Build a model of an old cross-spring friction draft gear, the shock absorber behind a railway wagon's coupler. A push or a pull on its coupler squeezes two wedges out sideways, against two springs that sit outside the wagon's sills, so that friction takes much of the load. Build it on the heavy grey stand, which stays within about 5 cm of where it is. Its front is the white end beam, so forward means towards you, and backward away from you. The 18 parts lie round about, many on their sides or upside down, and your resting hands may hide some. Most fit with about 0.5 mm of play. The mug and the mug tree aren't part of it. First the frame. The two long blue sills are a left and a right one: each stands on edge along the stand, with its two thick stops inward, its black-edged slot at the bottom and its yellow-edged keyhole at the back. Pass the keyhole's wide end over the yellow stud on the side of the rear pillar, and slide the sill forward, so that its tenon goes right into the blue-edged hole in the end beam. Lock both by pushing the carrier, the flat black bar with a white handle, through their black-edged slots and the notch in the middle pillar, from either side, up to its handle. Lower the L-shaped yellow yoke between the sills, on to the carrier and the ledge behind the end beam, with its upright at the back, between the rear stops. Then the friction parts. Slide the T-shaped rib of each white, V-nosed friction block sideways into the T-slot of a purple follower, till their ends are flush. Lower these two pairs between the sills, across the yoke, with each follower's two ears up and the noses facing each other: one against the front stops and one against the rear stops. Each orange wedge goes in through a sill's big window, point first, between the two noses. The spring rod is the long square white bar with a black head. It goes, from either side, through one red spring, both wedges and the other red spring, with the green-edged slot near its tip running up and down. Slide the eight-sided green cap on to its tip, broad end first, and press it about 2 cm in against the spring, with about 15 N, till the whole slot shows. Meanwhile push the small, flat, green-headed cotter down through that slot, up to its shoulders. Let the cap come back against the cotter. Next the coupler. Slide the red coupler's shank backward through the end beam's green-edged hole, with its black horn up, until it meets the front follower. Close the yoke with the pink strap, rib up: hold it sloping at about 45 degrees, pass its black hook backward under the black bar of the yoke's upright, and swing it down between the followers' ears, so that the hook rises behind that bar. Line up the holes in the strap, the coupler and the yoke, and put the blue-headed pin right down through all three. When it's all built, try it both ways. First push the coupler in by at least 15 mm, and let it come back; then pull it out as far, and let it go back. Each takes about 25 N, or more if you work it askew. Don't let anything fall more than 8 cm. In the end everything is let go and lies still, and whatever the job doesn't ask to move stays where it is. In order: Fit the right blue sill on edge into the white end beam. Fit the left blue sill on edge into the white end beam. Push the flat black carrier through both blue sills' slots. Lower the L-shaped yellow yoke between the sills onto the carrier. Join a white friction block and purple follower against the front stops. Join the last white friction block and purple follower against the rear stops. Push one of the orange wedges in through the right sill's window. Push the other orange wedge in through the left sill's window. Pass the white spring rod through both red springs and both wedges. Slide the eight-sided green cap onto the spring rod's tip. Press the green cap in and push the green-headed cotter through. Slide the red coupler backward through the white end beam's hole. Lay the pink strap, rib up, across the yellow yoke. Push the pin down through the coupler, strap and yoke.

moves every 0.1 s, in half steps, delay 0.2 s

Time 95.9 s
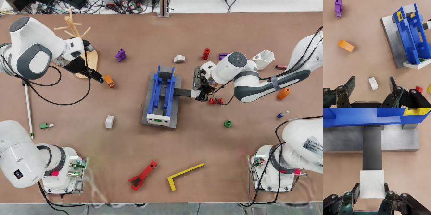C570 R546741360473596502513501599048e659616335 L425693357535594500583469454070e341594262

R505498493
R503498492
R500498496
R499498497
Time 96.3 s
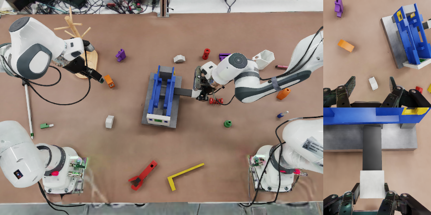C570 R547741360474597504513500599048e658614333 L425693357535594500583469454070e341594262

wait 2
R496498499
R492500497
R487500495
R482502496
R481502495
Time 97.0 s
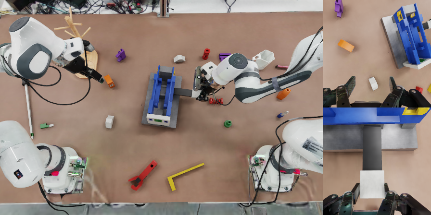C570 R547741360474597504513499599048e658614333 L425693357535594500583469454070e341594262

R478504496
R477504498
R478504501
R479504505
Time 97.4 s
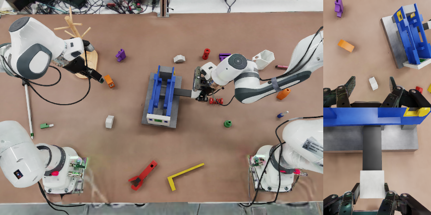C570 R546741359474597504513500599048e658614333 L425693357535594500583469454070e341594262

R480504508
R482504508
R485504507
R485506507
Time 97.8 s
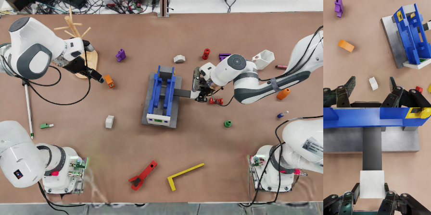C570 R545740359474596504513500599048e657614333 L425693357535594500583469454070e341594262

R485506507
R487506506
R490508503
R496508500
R496504499
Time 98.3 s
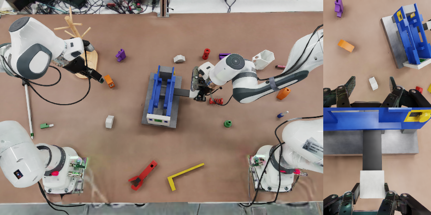C570 R544740360474596504513499599048e656614334 L425693357535594500583469454070e341594262

R496502499
R496502499
R496500499
R494500500
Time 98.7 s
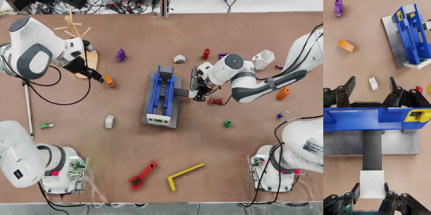C570 R543741360474596503513500599048e655615335 L425693357535594500583469454070e341594262

R489500500
R487498501
R482498502
R480498503
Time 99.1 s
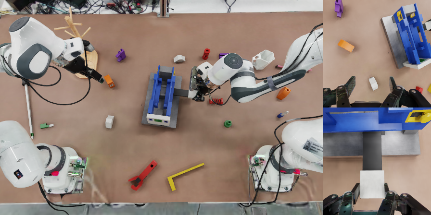C570 R542741360474596503513501599048e655616336 L425693357535594500583469454070e341594262

R484498503
R484500503
R485500501
R487500501
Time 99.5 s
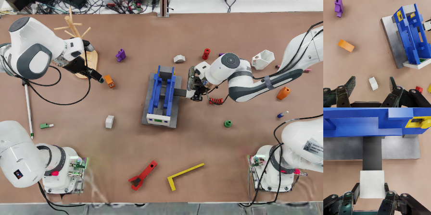C570 R539741360474596503513500599048e653617337 L425693357535594500583469454070e341594262

R485500501
R485500501
R487500501
R485500501
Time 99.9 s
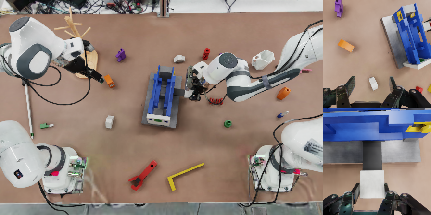C570 R537741361473596503513500599048e652617338 L425693357535594500583469454070e341594262

R485500501
R487500500
R487500501
R485500501
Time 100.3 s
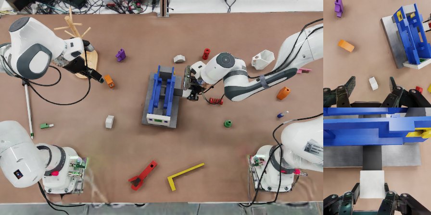C570 R534741361473596503513500599048e650618339 L425693357535594500583469454070e341594262

R487500500
R487500500
R485500501
R487500500
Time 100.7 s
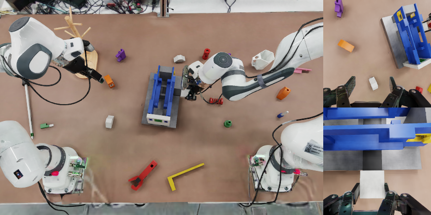C570 R532741361473596503513500599048e648619340 L425693357535594500583469454070e341594262

R485500499e481496499
R485498499
R487498500
R487498500
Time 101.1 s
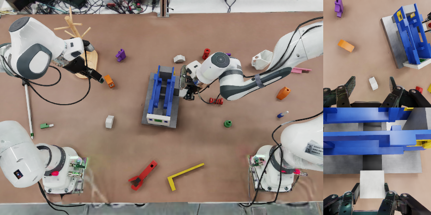C570 R529741362473596504512500599048e646620341 L425693357535594500583469454070e341594262

R485498499
R488498498
R487498500
R485498499
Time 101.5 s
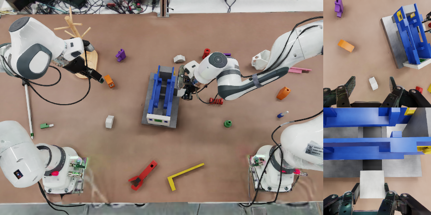C570 R527741362473596504512499599048e644620342 L425693357535594500583469454070e341594262

R488498498
R486498497
R485498499
R488498498
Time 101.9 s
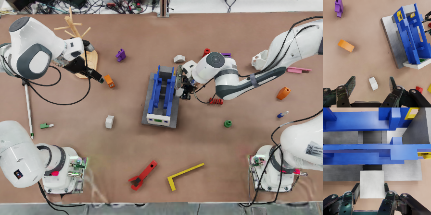C570 R524741362473596504512499599048e643621343 L425693357535594500583469454070e341594262

R488498498
R485498499
R484498498
R477498498
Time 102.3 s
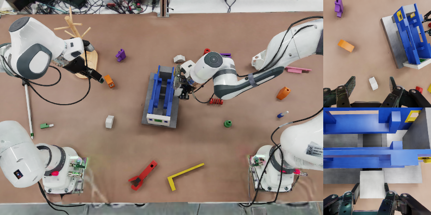C570 R523741363473596504512499599048e642621343 L425693357535594500583469454070e341594262

R500500500500500500490
hold
hold
hold
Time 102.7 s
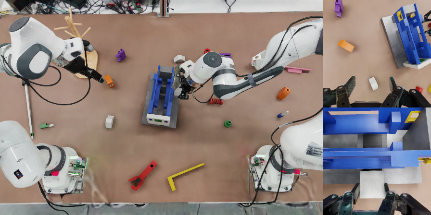C570 R523741363474596504512499599048e641621343 L425693357535594500583469454070e341594262

R497498501
R494498500499500497490
R489496502
R482496502
R478496502
R473496503
R469496503
R466496505
R460492504
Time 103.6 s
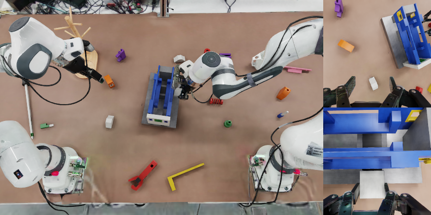C570 R523741363476597504513499599048e640621343 L425693357535594500583469454070e341594262

R452488504496498505490
R500500500500500500490
hold
hold
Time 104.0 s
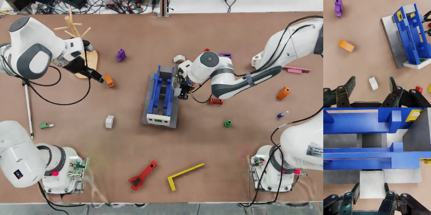C570 R523741363477597505513498599048e640621343 L425693357535594500583469454070e341594262

hold
R508492501
R518482504
R516484504
R514486503
R512486502
R510488502499498504490
R510490502
R508490501
R508490501
R506492500
R506492500
R506492500
R506492500
R506492500
R506492500
R506494500
R506494500
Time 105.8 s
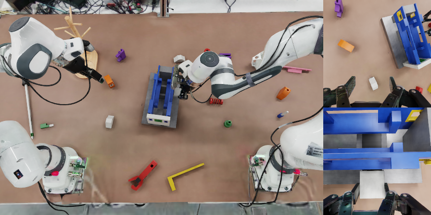C570 R523741363477597504513499599048e640621343 L425693357535594500583469454070e341594262

R504494500
R504496500
R504496500
R504496500
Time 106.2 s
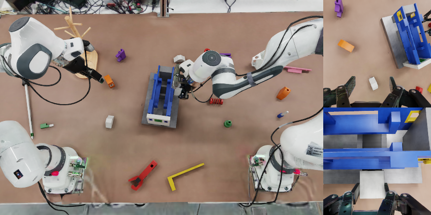C570 R523741363475597503512500599048e641621343 L425693357535594500583469454070e341594262

R500496500
R497498501
R491498501
R485498501499500497490
R480498501
R473498503
R471498504
R467498503
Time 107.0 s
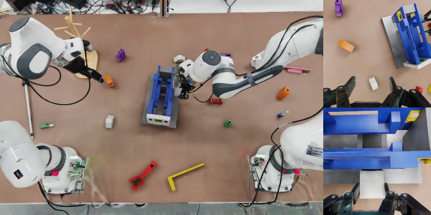C570 R523741363475597503512500599048e641621343 L425693357535594500583469454070e341594262

R461496503
R454492502502500501490
R447490504501500503490
R442486502502500505490
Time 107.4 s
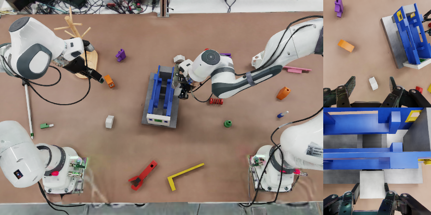C570 R523741363476597502512501599048e640621343 L425693357535594500583469454070e341594262

R437484503502500507490
R431482502501500509490
R425478502500500511490
R418476502501500513490
R414474502501500513490
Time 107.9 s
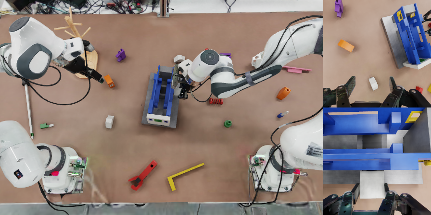C570 R522741363476597502512500599048e640621343 L425693357535594500583469454070e341594262

R408470502501500515490
R500500500500500500490
R500500500
hold
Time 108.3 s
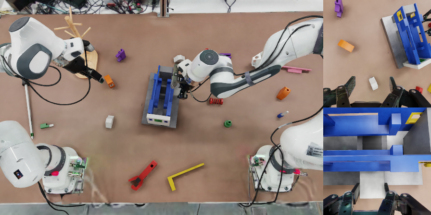C570 R522741363476597502512500599048e639621343 L425693357535594500583469454070e341594262

hold
R496500500
R494500500
R487500501
R482500502
R478500502
R476500502
R469496503
R463494503501500503490
R456492503
R450488503500500504490
R444486503502500507490
R437484503501500509490
R431482502501500509490
R427478503500500511490
R420476503501500513490
R414474502501500515490
R410470501501500515490
R404468501500498517490
R399466501499498519490
R393464501501498520490
R393464501501498522490
R389460502501498522490
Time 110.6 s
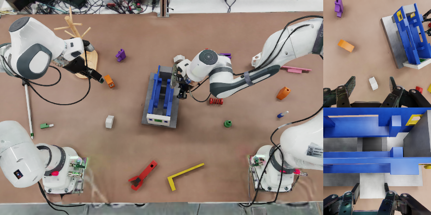C570 R521741363476597503512500599048e639621343 L425693357535594500583469454070e341594262

R385458500500498523490
R385458500500498523490
R387458501500498523490
R389458500500498523490
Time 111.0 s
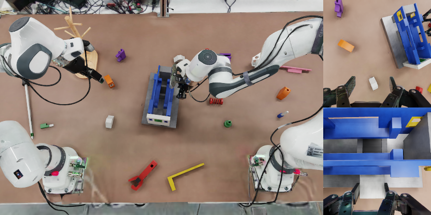C570 R520741363476597503512500599048e638621343 L425693357535594500583469454070e341594262

R389458500500498523490
R391458501500498523490
R392458499500498523490
R392458499500498523490
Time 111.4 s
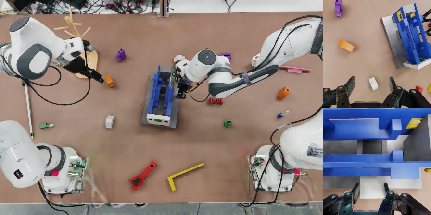C570 R520741363476597503512500599048e637622343 L425693357535594500583469454070e341594262

R394458499500500523490
R394458499500500523490
R454484498498500510490
R514510497500502496490
R512508496
R510506495
R510506497
R508504496499502497490
R508504496
R508504496
R505502498
R505502498
R505502498
R503502497
R503502497
R503502497
R503502497
R503502497
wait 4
R501502498
R496502499
R494502500
R491502501
R485498501499500502490
R477496500
R470492500500500504490
R464490500500500506490
R458488499499500508490
R449484500498500510490
R442482500500500513490
R436478500500500513490
R430476500499500515490
R423472500500498517490
R417470499499498519490
R411468499499498519490
R413468500499498519490
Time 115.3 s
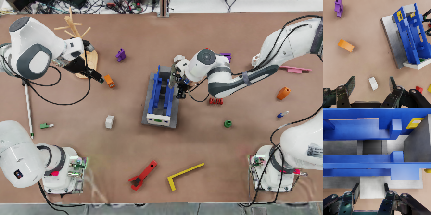C570 R520741363477597503512500599048e637622344 L425693357535594500583469454070e341594262

R408464500501498520490
R403462498501498522490
R403462498501498522490
R396458498500498523490
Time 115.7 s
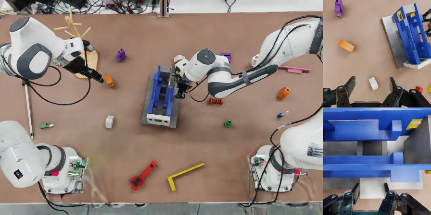C570 R519741363477597502512500599048e637622344 L425693357535594500583469454070e341594262

R392456499501498526490
R390456498501498526490
R390456498501498526490
R390456498501498526490
R392456499501498526490
R390456498501498526490
R392456499501498526490
R392456499501498526490
R392456499501498526490
R392456499501498526490
R451482499500498511490
R511508500499500497490
R509506499499500497528
R507504498501500498528
R507500498501500498528
R503494499500500500521
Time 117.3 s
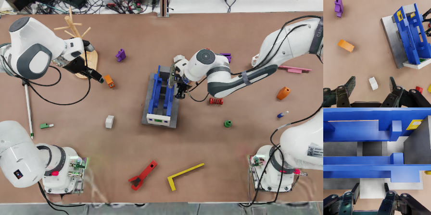C570 R519741363477597502512500599052e637623344 L425693357535594500583469454070e341594262

R501480496500500500510
R502468494
R507448494
R511432493
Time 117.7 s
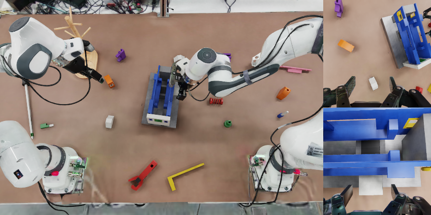C570 R520739364477597502513501599076e639622344 L425693357535594500583469454070e341594262

R517408495504494500500
R520390499504494500500
R519386501507496498500e529434438
R514390503507496498500e520438439
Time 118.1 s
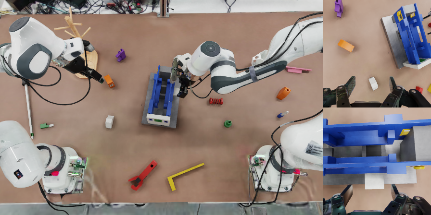C570 R521728363476597500514503599076e644619341 L425693357535594500583469454070e341594262

R508412503508496496500
R502428505508496496500
R498448506506496496500
R495458509
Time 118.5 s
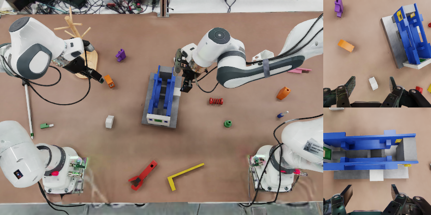C570 R523712362476597500513503599076e650613335 L425693357535594500583469454070e341594262

R493472512
R491482518
R491488520
R489490519
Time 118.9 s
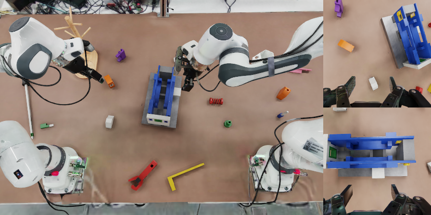C570 R524706360477597500512503599076e651610332 L425693357535594500583469454070e341594262

R489490519
R489490519
R489492517
R491496512
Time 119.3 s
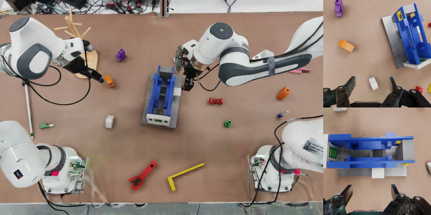C570 R524706361477597500512502599076e651610332 L425693357535594500583469454070e341594262

R492500505
R493504502
R496506500
R497506501
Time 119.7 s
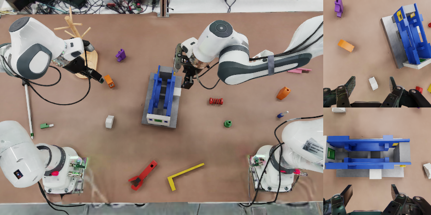C570 R523704363477597502511500599076e650609331 L425693357535594500583469454070e341594262

R499504502
hold
hold
R496498499
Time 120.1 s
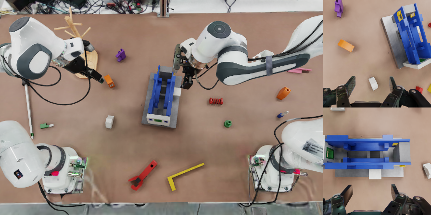C570 R523705363478598503511500599076e649609331 L425693357535594500583469454070e341594262

R497498497
R497500497
hold
hold
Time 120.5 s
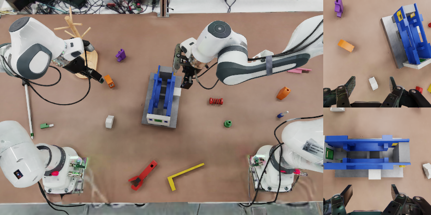C570 R523705363478597503511500599076e649609331 L425693357535594500583469454070e341594262

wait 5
R489500483499502502500
R478500473501504503500
R460502451503508503479
R448502438506512502479
R430502417510518502481
R417502408517524500500
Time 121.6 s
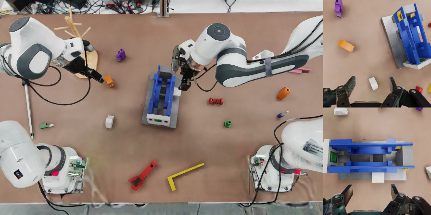C570 R519705359475597502512501599068e647608331 L425693357535594500583469454070e341594262

R413502394523530500500
R416502386532534501500
R430502376535538502500
R447500372538540506500
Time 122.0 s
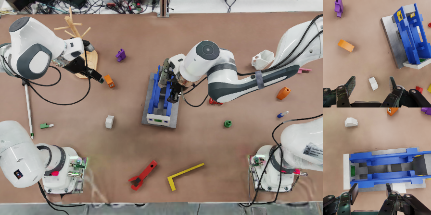C570 R505705341472596503521503598056e637605328 L425693357535594500583469454070e341594262

R463500369540544508500e406414291
R475500370543544511500e420426272
R485500367544546514500
R491502362543546516500
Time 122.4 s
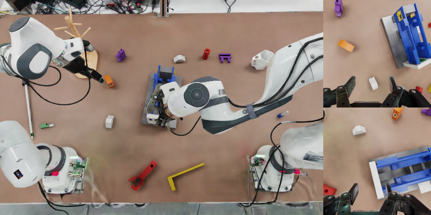C570 R495705316470594517538496592056e623596310 L425693357535594500583469454070e341594262

R495504362542546520500
R497504363539546521500
R501506364540544525500
R499502363539544527500
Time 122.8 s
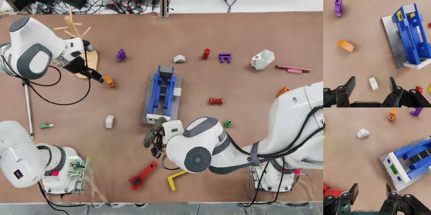C570 R494705290469588536558487581056e616589284 L425693357535594500583469454070e341594262

R502506360538542531500
R505512359537542533500
R512526362538540535500e514580271
R520540365538538535500e521598273
